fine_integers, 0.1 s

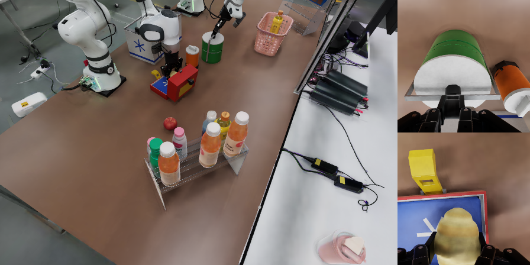R 312 -331 58, 0 0 -100, 26 97 0, 57. L 402 21 186, -40 0 -92, 4 -100 -2, 21. Camera 867 -1152 877, -24 54 -81, 88 47 5
31224,-33138,5791,4036,31109,-26,5735,40152,2076,18592,-30624,-626,6388,2113

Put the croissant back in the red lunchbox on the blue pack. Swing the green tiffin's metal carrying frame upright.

30925,-33277,4842,4194,31128,32,1796,39656,2371,18624,-30658,-678,5993,4645
